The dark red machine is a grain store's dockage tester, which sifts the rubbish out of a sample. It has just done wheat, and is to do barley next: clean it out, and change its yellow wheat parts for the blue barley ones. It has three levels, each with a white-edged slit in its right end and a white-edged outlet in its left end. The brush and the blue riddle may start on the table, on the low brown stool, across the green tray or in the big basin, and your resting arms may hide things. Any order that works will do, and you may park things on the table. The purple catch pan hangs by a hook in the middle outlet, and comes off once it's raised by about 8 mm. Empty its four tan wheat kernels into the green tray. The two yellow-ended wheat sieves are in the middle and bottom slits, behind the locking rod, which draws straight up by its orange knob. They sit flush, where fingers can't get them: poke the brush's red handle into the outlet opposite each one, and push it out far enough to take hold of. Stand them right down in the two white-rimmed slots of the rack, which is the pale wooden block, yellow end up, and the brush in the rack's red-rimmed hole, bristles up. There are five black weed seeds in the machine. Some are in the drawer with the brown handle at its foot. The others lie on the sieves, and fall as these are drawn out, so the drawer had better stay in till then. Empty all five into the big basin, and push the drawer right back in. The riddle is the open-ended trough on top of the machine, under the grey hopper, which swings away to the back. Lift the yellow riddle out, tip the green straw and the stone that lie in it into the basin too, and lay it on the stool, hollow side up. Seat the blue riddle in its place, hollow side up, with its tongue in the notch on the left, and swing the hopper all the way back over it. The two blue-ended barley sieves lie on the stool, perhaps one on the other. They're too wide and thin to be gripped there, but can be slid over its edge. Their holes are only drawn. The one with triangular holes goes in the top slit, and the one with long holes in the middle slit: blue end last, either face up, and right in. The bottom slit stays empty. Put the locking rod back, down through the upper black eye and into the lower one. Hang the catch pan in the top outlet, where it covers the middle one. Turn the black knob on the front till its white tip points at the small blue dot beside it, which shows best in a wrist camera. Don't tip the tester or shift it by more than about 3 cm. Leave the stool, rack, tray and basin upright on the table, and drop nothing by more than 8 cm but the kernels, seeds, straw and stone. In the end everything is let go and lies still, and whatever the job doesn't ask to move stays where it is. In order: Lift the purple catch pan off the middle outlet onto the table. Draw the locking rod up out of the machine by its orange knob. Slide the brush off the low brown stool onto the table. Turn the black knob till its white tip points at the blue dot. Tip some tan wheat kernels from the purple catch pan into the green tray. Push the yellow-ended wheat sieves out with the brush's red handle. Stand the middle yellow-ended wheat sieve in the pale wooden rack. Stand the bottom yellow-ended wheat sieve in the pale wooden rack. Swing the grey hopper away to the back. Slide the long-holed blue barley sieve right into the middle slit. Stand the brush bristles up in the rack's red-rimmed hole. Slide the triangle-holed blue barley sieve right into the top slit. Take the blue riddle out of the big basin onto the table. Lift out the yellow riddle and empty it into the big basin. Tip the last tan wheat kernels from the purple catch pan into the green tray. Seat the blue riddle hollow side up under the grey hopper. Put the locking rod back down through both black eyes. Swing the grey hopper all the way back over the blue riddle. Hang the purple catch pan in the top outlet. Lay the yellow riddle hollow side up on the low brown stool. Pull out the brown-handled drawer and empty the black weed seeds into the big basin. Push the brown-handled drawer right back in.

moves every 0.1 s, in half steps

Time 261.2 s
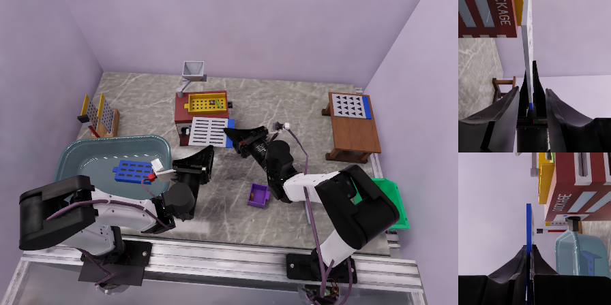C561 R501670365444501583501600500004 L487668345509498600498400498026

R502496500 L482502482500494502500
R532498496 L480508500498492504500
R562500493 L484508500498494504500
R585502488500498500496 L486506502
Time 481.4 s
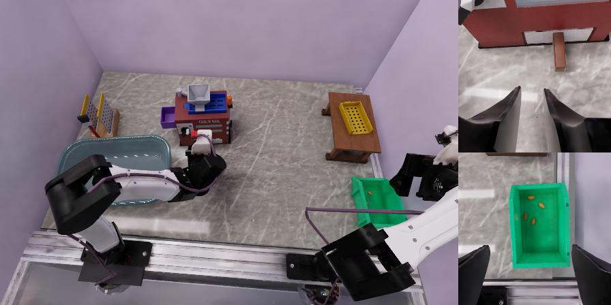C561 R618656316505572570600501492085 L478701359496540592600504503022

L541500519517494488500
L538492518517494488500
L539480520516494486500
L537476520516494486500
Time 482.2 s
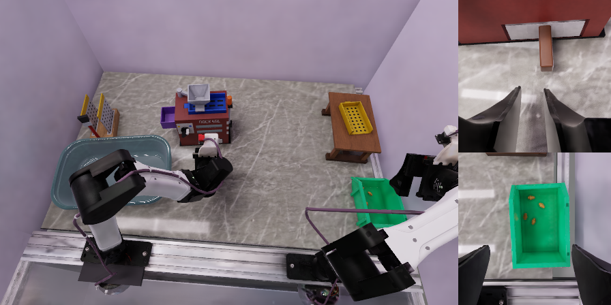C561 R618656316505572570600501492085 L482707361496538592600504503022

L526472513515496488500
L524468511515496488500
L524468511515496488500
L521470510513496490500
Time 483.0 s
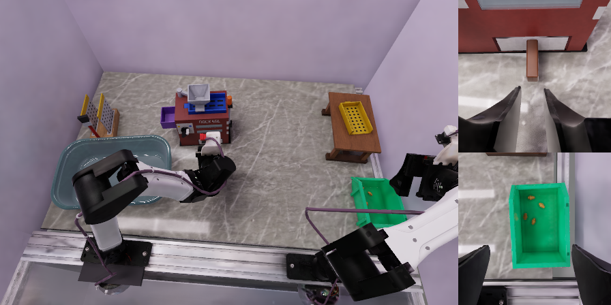C561 R618656316505572570600501492085 L485703362496533594600499505022

hold
hold
L498504498
L498506498
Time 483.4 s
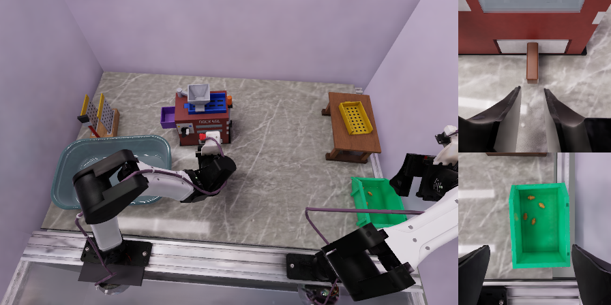C561 R618656316505572570600501492085 L485703363495532595600498506022

L498506498
L498506498
L498506498
L498504498
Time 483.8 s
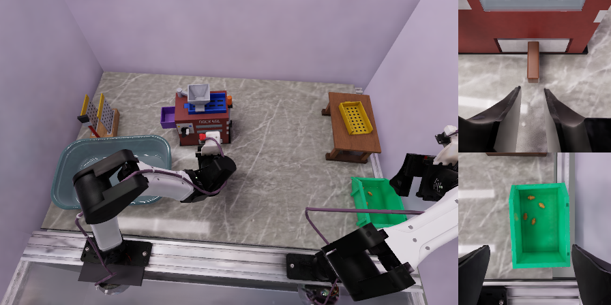C561 R618656316505572570600501492085 L485703363495532595600498506022

hold
hold
hold
hold
hold
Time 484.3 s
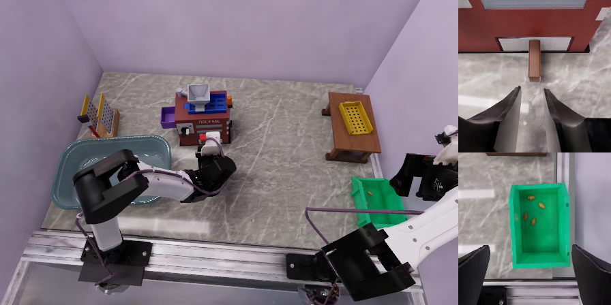C561 R618656316505572570600501492085 L485704362495533594600499506022

L499510522500502500516
L499518540500500500516
L500520548502502498512
L500516552
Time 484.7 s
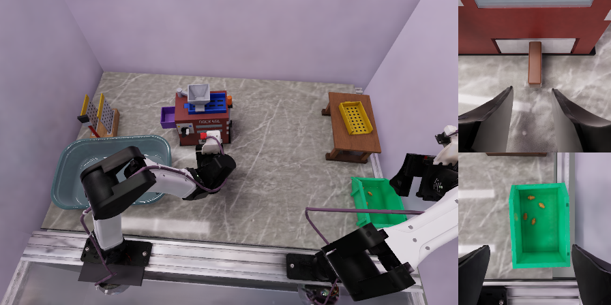C561 R618656316505572570600501492085 L484707366493534594600500507038

L504504548
L509496543503504496500
L510494537504506498500
L508494533504504498500
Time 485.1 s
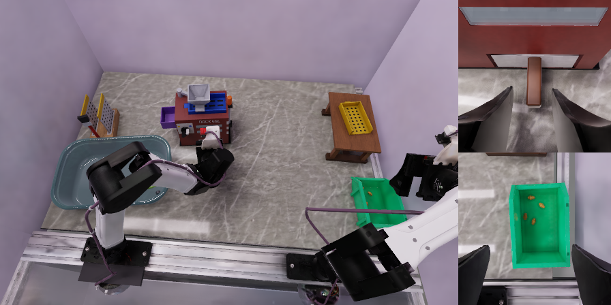C561 R618656316505572570600501492085 L484709371494533594600499507038

L504496530
L503498528
L504496530
L503494526
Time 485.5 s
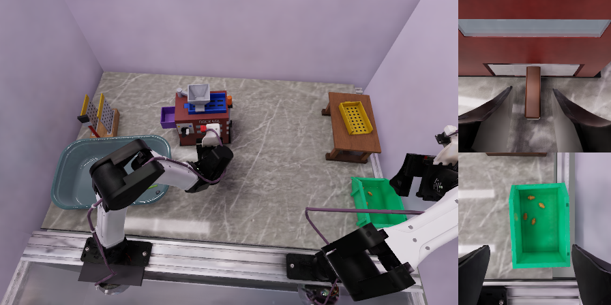C561 R618656316505572570600501492085 L484709374494533594600499507038

L503492522
L502492516
L503492512
L503494512
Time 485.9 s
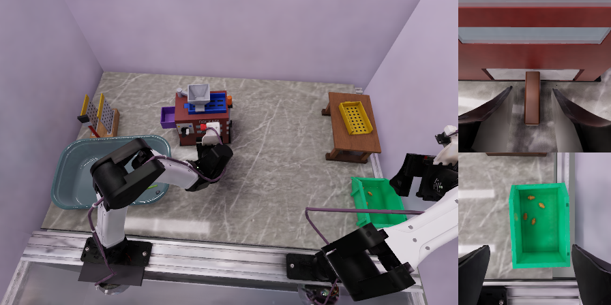C561 R618656316505572570600501492085 L484709375494533594600499507038

L503494512
L501494510
L501496506
L502496502
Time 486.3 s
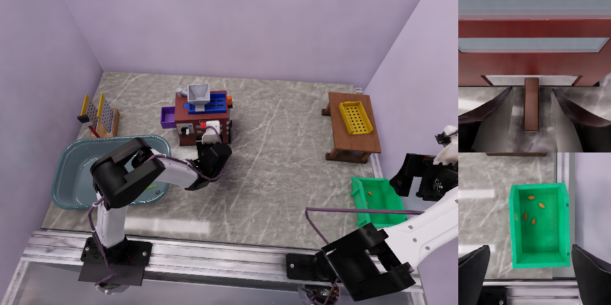C561 R618656316505572570600501492085 L484709376495532595600498506038

hold
hold
hold
L500500498500500500462
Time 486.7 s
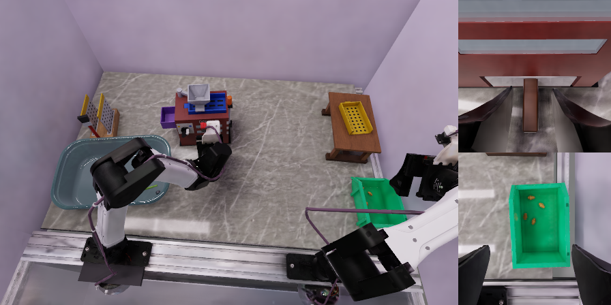C561 R618656316505572570600501492085 L485708376496532595600498505032

L500500498500500500462
L500500498500500500475
L500500498500500500487
L500500498500500500487
L500500498500500500487
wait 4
L503500477
L505500457
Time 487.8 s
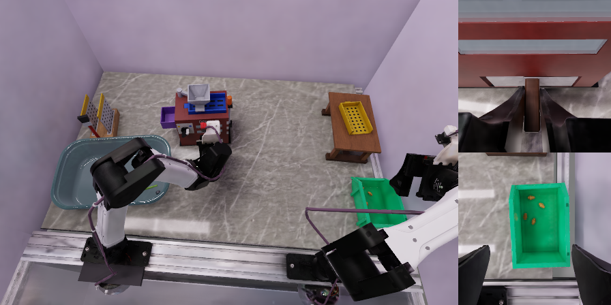C561 R618656316505572570600501492085 L485708376495532595600498505014

L506502431498500500490
L503502407
L503502391
L503502387
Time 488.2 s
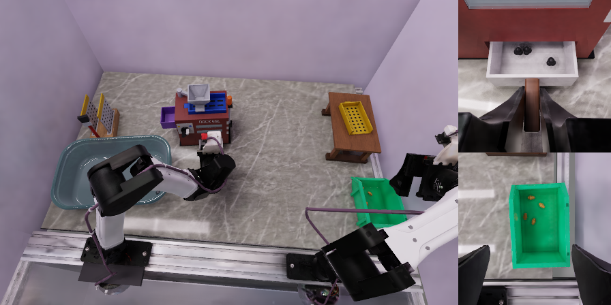C561 R618656316505572570600501492085 L486709365495531595600499506014

L503500389
L501496391
L499478393
L496458396
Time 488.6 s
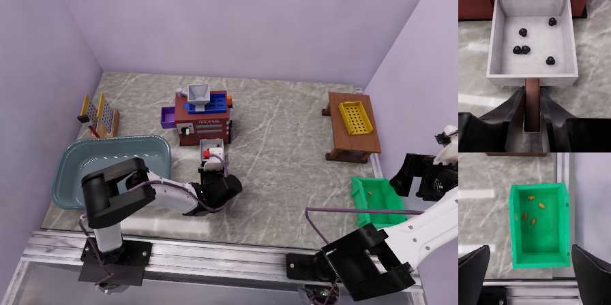C561 R618656316505572570600501492085 L488708350497533594600500504014

L485416407498496496490
L463380424502486500490
L437352447506476501490
L414344456509472505490
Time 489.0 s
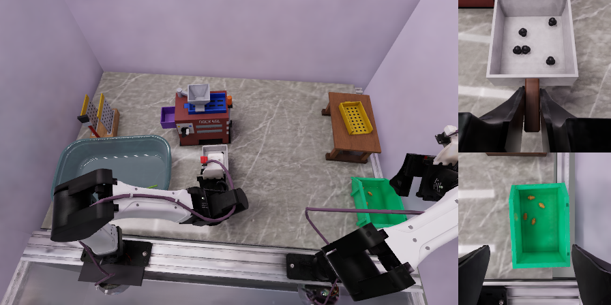C561 R618656316505572570600501492085 L490693337499537593600493504014

L412392472510476513490
L380414486508472517490
L357422501508468519490
L352422512510468517490
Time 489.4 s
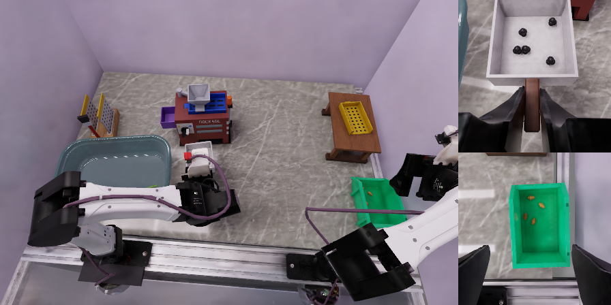C561 R618656316505572570600501492085 L478683334488539591599496514014

L359414519513468510490
L370420524513470508490
L399440518514478512490
L401446514512480513490
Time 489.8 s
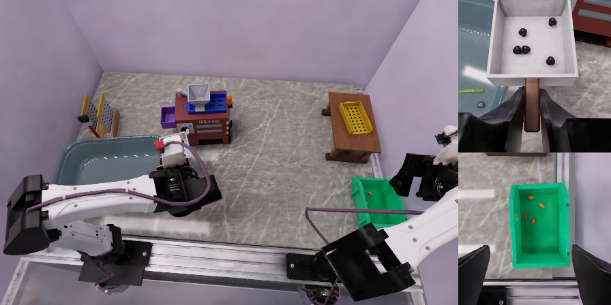C561 R618656316505572570600501492085 L463675336477539589596494527014

L397448512512478515490
L383446514510474513490
L397454512510478515490
L394462505510476515490
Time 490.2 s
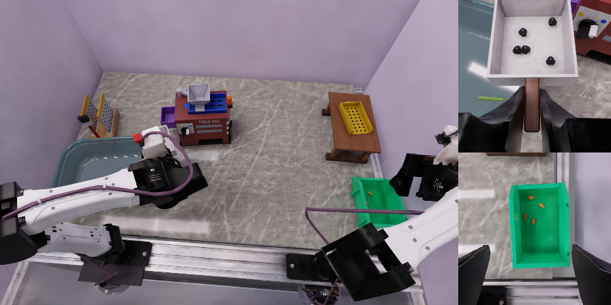C561 R618656316505572570600501492085 L452669338469538587593492537014

L391470499506474519490
L377474497506468519490
L393478495506474519490
L392484489506472519490
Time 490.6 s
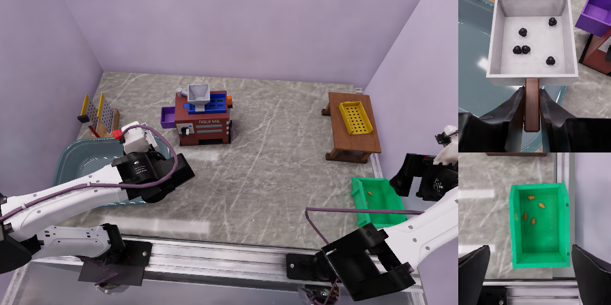C561 R618656316505572570600501492085 L440667339458539582587492548014

L389488483504470520490
L381492482504464520490
L372494477504460520490
L376494475504462520490
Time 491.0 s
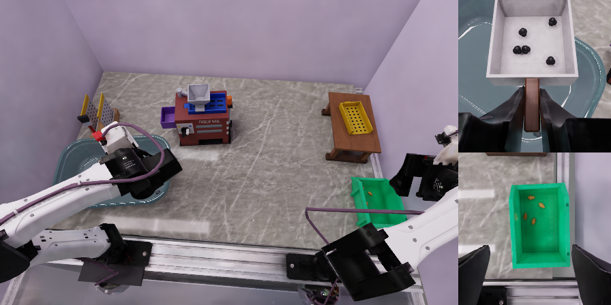C561 R618656316505572570600501492085 L427668337444539573578493563014

L382494474502464520490
L411490479502474520490
L423488481502478520490
L431490482500482520490
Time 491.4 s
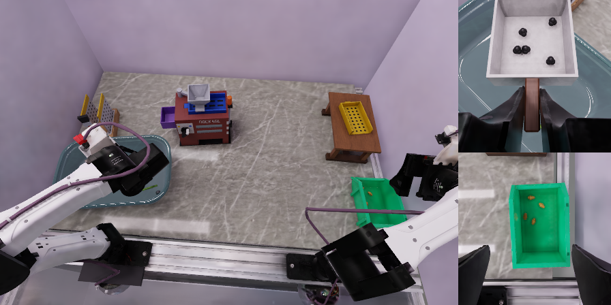C561 R618656316505572570600501492085 L417668335434539565568493573014

L429492482500482520490
L433490482500484520490
L446490484500488520490
L452490488498490520490
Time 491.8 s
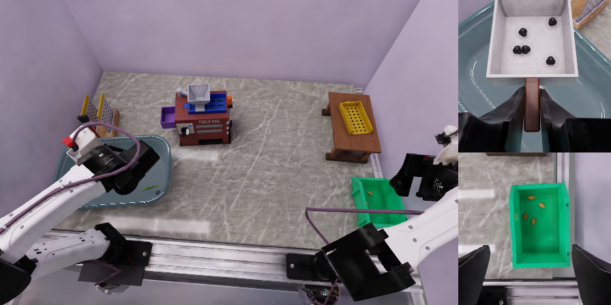C561 R618656316505572570600501492085 L411669334429539559561493579014

L456492489498492520490
L454490487498492520490
L456490487498492520490
L460490487498494520490
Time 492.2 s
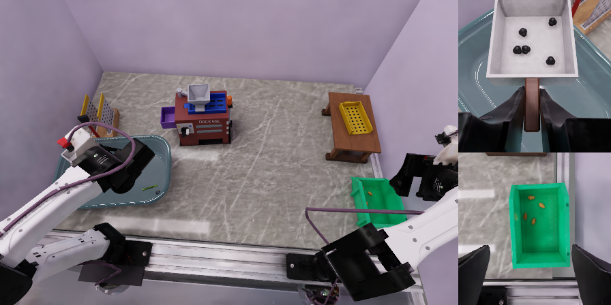C561 R618656316505572570600501492085 L408669333427539556558492581014

L467490490469510542490
L473490489441524561490
L473490489415536579490
L475488491402544586490
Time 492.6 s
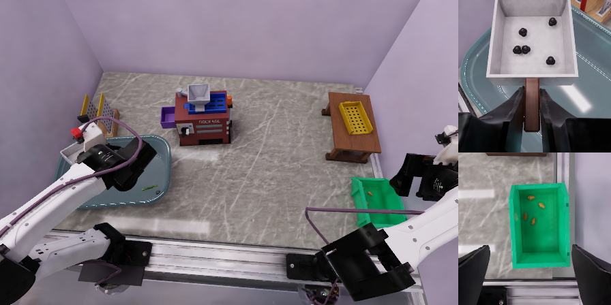C561 R618656316505572570600501492085 L406670333426539555565523572014

L477480493398548589490
L479474494398550589490
L481472496396552589490
L484470498394554589490
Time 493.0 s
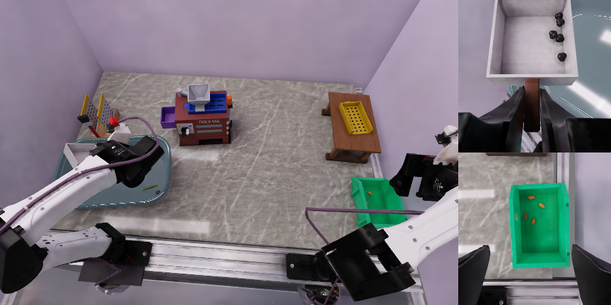C561 R618656316505572570600501492085 L405671332426541553562571533014

L484470500405550584490
L484472498413544577490
L486476498420540574490
L485478496422538572490
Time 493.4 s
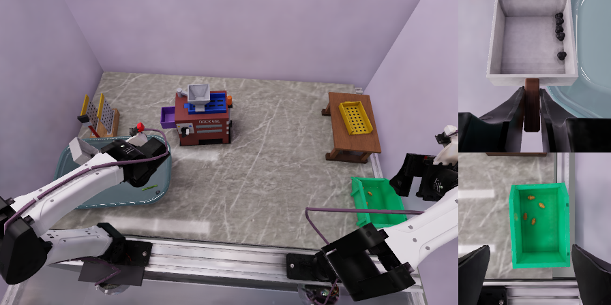C561 R618656316505572570600501492085 L406670333426542553543590489014

L485480494424538572490
L483478494424538570490
L483478494424538570490
L485478494424538572490
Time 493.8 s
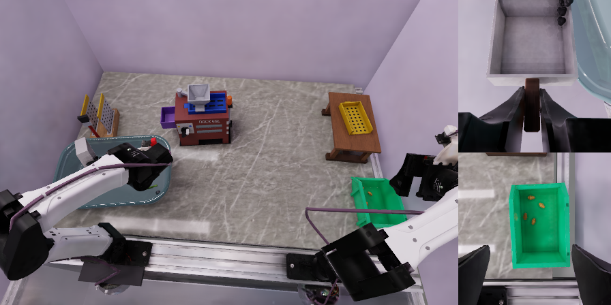C561 R618656316505572570600501492085 L405670333426543552518587455014

L487480495422538572490
L489480495422540572490
L487478495420538572490
L487478493420538572490
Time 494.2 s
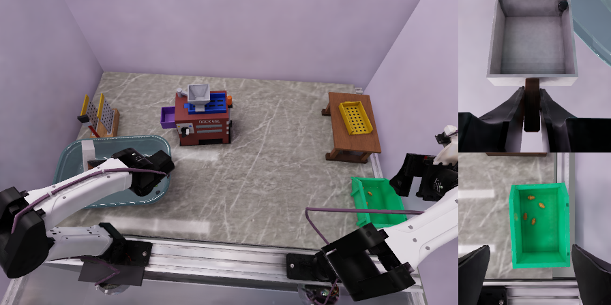C561 R618656316505572570600501492085 L405670333425542551490569429014

L489476493440530558490
L489478493459522545490
L491478493476514533490
L489480491483510528490
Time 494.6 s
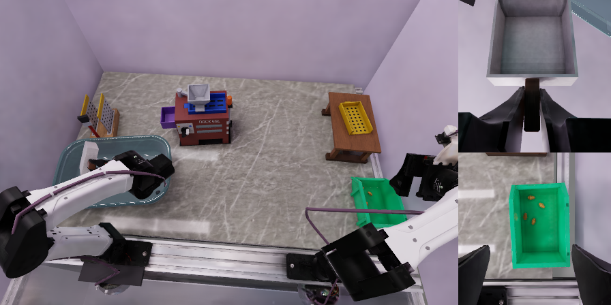C561 R618656316505572570600501492085 L405670334425542551476554420014

L489480491487508524490
L487480492489508524490
L489480491490506521490
L491482493496504517490
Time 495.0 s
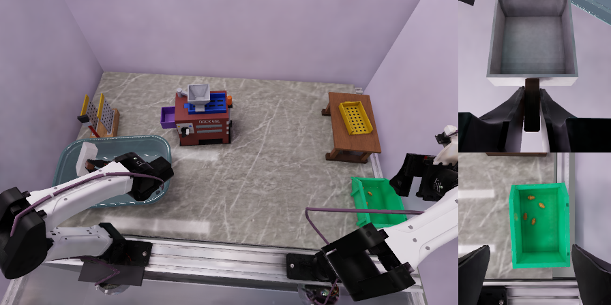C561 R618656316505572570600501492085 L404669333423539551470549418014

L496486497499502510490
L496492498
hold
hold
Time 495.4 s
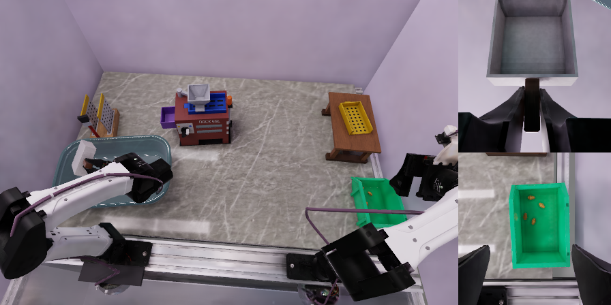C561 R618656316505572570600501492085 L404667333422536552467546418014

hold
hold
L500502500530486478490
L500502500559474457490
L502502500585464439490
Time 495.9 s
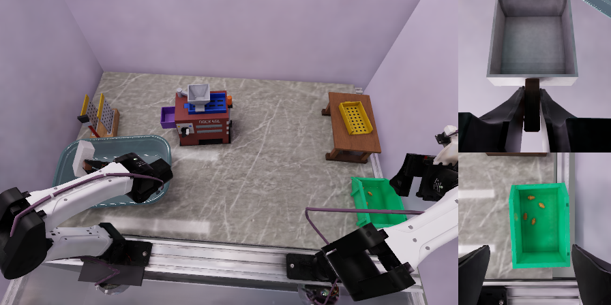C561 R618656316505572570600501492085 L404668332423536552474557422014

L505500505602456429490
L507498509613452422490
L507498511617450419490
L507500511619452419490
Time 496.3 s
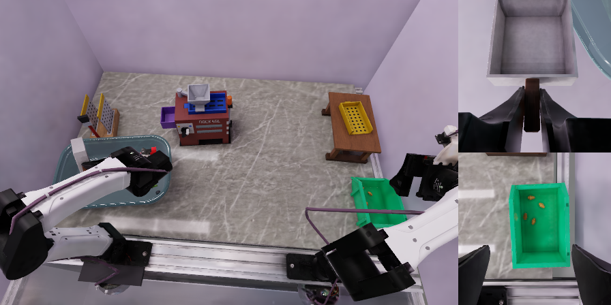C561 R618656316505572570600501492085 L403668331423536552510588454014

L507500511621452417490
L510496513623450417490
L510494515623450417490
L512494519623450417490
